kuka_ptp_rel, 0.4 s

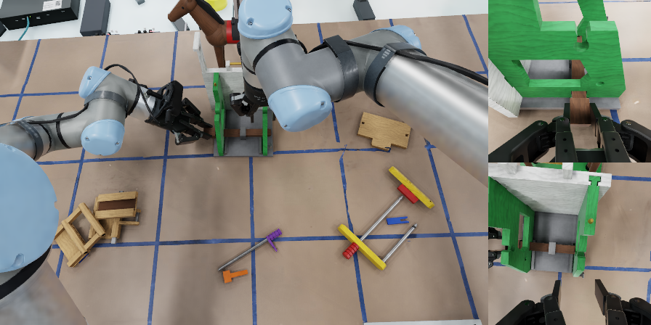R joints 110 -69 91 -118 -92 16, 565 -38 170, 9 1 -100, 6 -100 0, 45. L joints -84 -124 -103 -50 45 100, 607 114 39, -2 -71 -71, -100 3 1, 26. Camera 175 -20 791, 40 4 -91, -2 -100 -5

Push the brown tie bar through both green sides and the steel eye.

R: GRIP(45.3)
L: PTP_REL {A1 -0.24, A2 -0.12, A3 0.00, A4 0.37, A5 -0.03, A6 -0.35}
L: GRIP(0.4)
